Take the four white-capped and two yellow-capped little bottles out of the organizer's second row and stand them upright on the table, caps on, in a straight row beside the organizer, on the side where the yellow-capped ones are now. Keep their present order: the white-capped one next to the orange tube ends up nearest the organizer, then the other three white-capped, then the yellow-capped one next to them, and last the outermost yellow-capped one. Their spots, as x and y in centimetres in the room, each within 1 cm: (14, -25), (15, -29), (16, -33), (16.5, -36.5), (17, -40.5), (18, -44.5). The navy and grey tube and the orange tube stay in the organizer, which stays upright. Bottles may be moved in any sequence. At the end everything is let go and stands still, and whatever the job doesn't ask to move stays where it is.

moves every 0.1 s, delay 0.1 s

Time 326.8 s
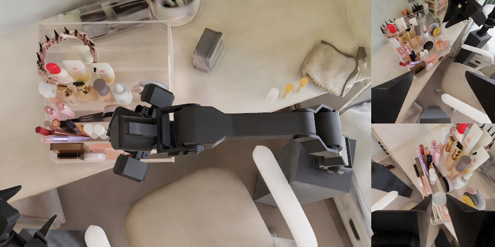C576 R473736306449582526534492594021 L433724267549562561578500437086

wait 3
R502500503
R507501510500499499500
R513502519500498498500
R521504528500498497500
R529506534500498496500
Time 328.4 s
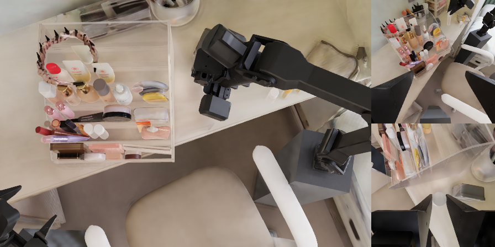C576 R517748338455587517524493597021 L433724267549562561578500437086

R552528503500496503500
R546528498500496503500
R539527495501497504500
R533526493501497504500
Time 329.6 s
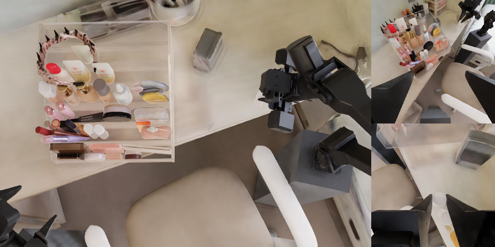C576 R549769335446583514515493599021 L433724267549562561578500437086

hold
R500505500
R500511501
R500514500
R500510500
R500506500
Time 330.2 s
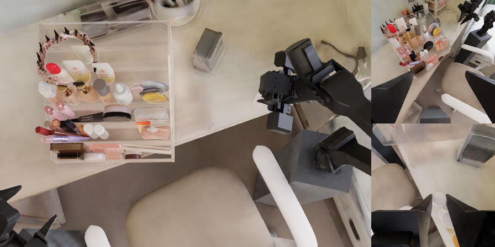C576 R549773335446583514515493599021 L433724267549562561578500437086

R500506501
R500506500
R500504500
R500502500500500501514
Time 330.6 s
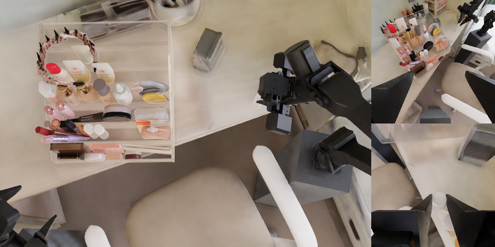C576 R548775335446583514516493599021 L433724267549562561578500437086

R501502500500500500510
hold
hold
hold
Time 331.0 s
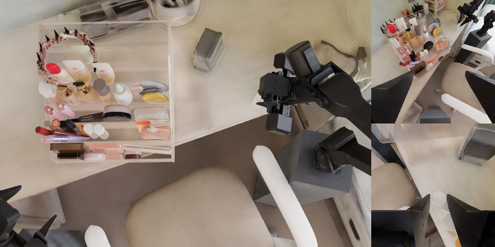C576 R549775335445582514516493599029 L433724267549562561578500437086

hold
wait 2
R500494499
R499488500
R499485500
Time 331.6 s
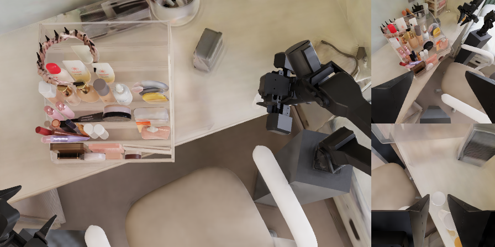C576 R549774335445583514516493599030 L433724267549562561578500437086

R500486500
R500485499
R500485499
R500490500
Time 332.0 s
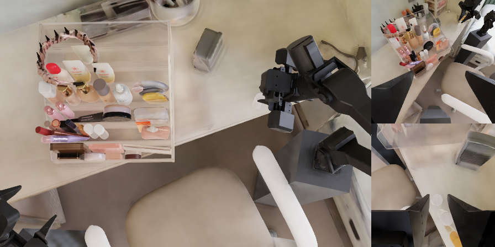C576 R548768335445583514515493599030 L433724267549562561578500437086

R500496501
hold
hold
hold
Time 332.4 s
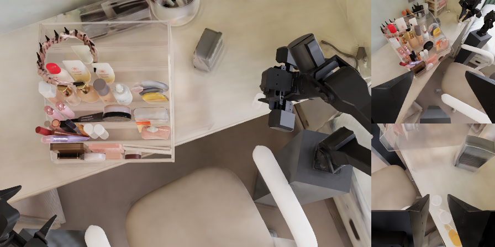C576 R548766335445582514515493599030 L433724267549562561578500437086

hold
R499500500
R496496502499501500500
R491491506499502499500
R485486509499503498500
R479483511499504497500
R473480513499504497500
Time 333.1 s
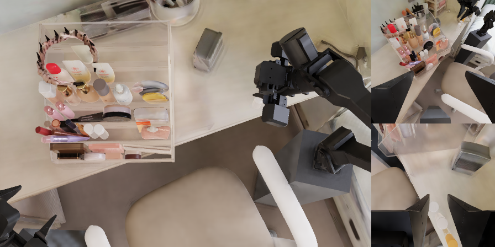C576 R544762338447584515518494598030 L433724267549562561578500437086

R467479513499505497500
R460478513499506497500
R453478510500506498500
R447478507501507499500
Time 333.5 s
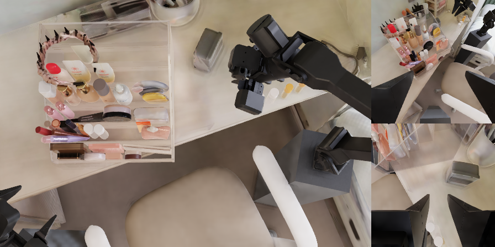C576 R530754343452586517525494597030 L433724267549562561578500437086

R442481502501507499500
R438483497501508500500
R435487491501508501500
R433490484501508502500
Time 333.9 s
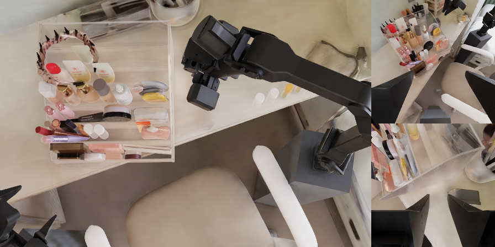C576 R506747343456586523534492594030 L433724267549562561578500437086

R434493477501508503500
R437496471501508504500
R442499466501507505500
R447501463501506506500
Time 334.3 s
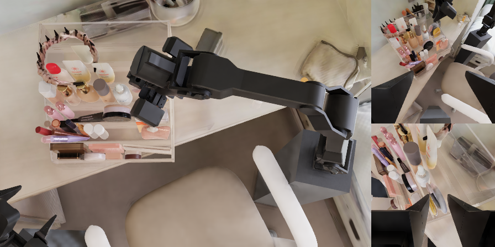C576 R483745336455585529543492590030 L433724267549562561578500437086

R454503462501505506500
R461503462500505506500
R468503466500504505500
R475504471500503504500
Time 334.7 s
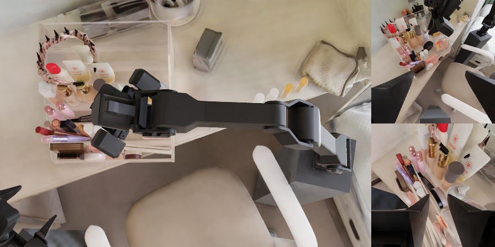C576 R462747318451580534551495586030 L433724267549562561578500437086

R483503479500503503500
R491503487
R496501495
hold
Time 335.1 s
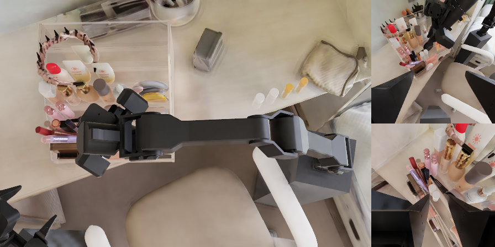C576 R456748311449578536554497584030 L433724267549562561578500437086

hold
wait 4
R499505501
R498511502
R497516502
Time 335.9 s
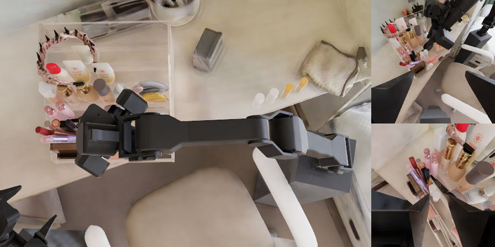C576 R455750311449578536554496584030 L433724267549562561578500437086

R497515502
R497515501
R498512501
R498512502
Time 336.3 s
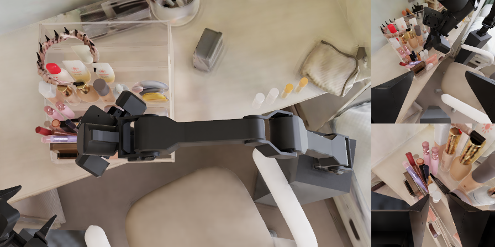C576 R455755312449578536554496584030 L433724267549562561578500437086

R498514501
R498516501
R498516502
R497516502
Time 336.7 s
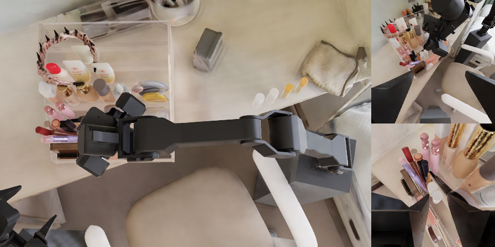C576 R454761313449578536554496584030 L433724267549562561578500437086

R498512502
R498510501
R497511500
R498510501
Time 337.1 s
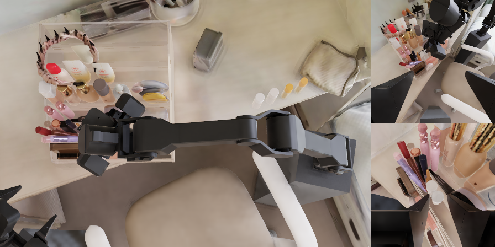C576 R453765313449578536554496584030 L433724267549562561578500437086

R499509501
R499506501
R499504500
R500502500500500501487
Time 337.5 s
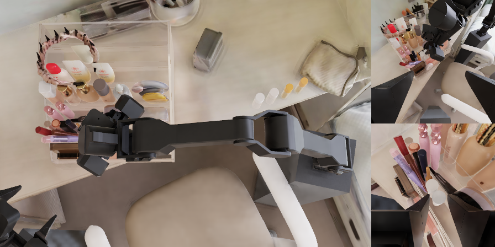C576 R452768314449578536554496584030 L433724267549562561578500437086

R501502499500500501487
R500501500500500500495
hold
hold
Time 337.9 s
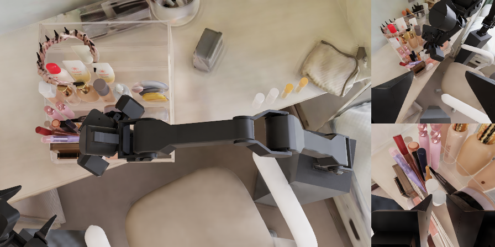C576 R452768314449578536554497584021 L433724267549562561578500437086

hold
R501494499500500500506
R502488497
R504485498
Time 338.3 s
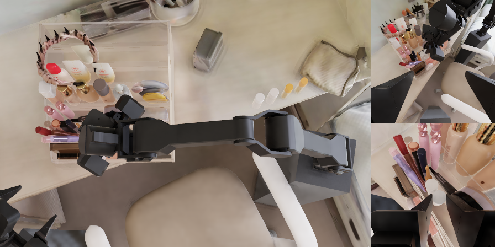C576 R452768314449578536554496584021 L433724267549562561578500437086

R503485499
R503485499
R503485499
R503485499
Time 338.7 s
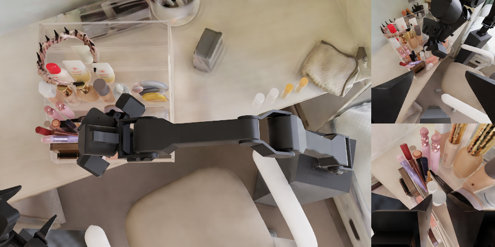C576 R453762313449578536554496584021 L433724267549562561578500437086

R503486499
R502487500
R501486500
R500485500
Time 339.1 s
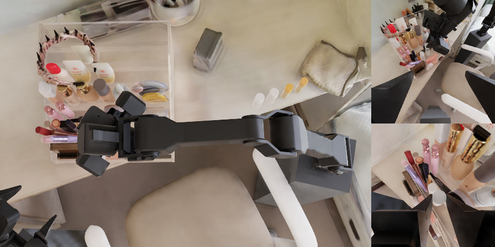C576 R454756312449578536554496584021 L433724267549562561578500437086

R500484501
R500485501
R500486500
R504488498
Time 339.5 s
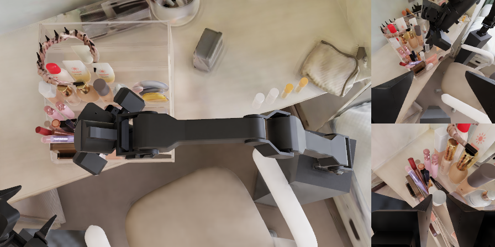C576 R454750312449578536554496584021 L433724267549562561578500437086

R507489496
R508489495
R508488495
R509489495
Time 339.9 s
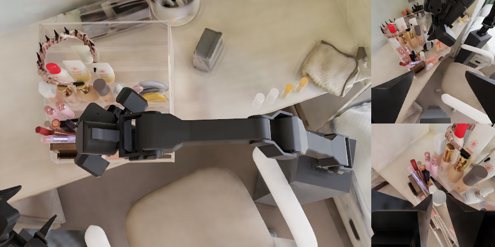C576 R456745311449578536554496584021 L433724267549562561578500437086

R509488495
R509487496
R507489496
R504495499
